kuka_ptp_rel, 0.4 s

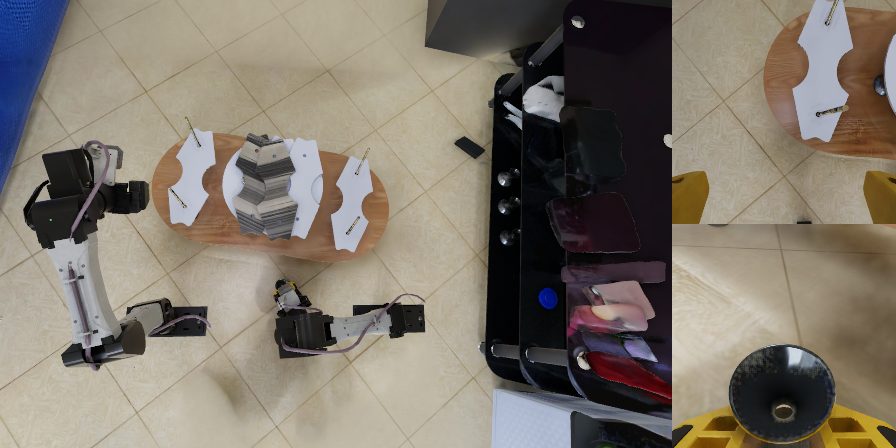R joints 98 149 33 64 59 40, 101 -3 44, 80 43 -41, 51 -85 11, 21. L joints 12 76 97 -83 7 12, 276 349 470, 49 -2 -87, -3 -100 1, 77. Camera -14 -4 1370, 24 -12 -96, -1 -99 12

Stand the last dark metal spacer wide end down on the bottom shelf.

R: PTP_REL {A1 -4.39, A2 -33.58, A3 -8.28, A4 -51.09, A5 -6.22, A6 27.03}
R: GRIP(0.0)
L: GRIP(77.3)
